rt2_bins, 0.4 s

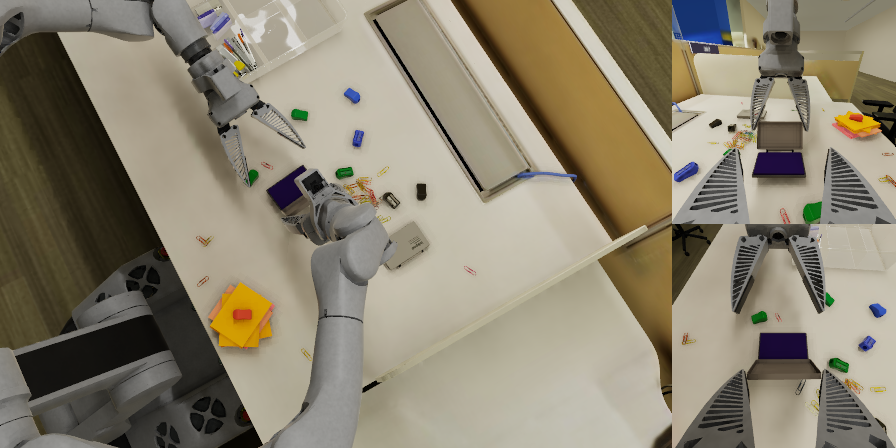R 491 32 68, -6 47 -88, 99 14 1, 105. L 469 135 86, 13 -92 -38, -99 -15 1, 119. Camera 364 -300 1330, 12 21 -97, 88 -48 0

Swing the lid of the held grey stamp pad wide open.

0 128 128 121 128 128 128 44 128 128 128 128 128 128 1
